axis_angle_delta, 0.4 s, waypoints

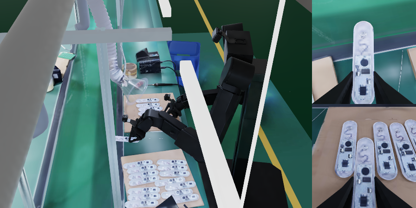R 338 -66 13, 75 15 -64, 20 -98 1, 33. L 476 201 53, 56 0 -83, 2 -100 1, 32. Camera 163 1561 1213, 11 -82 -56, -99 -14 0

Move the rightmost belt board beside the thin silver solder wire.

right position: 0.3 0.8 3.1; rotation: 0.11 -0.99 0.12 1.3; gripper: 2.0
left position: -5.4 -0.8 0.5; rotation: 0.10 -0.02 -0.99 2.0; gripper: 2.1
